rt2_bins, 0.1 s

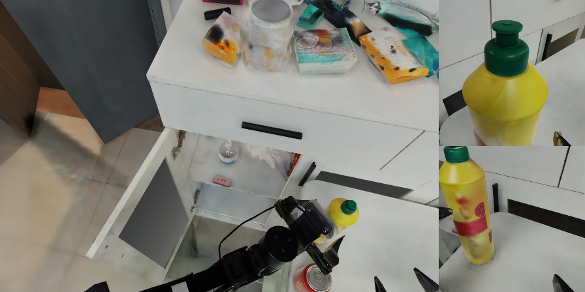R 264 -344 179, 89 33 -32, 34 -94 -2, 84. L 364 -209 167, 63 -74 -24, -77 -64 0, 87. Camera 153 -10 788, 50 9 -86, 17 -99 0

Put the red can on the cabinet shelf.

0 128 128 128 128 128 128 10 119 134 128 132 130 126 1
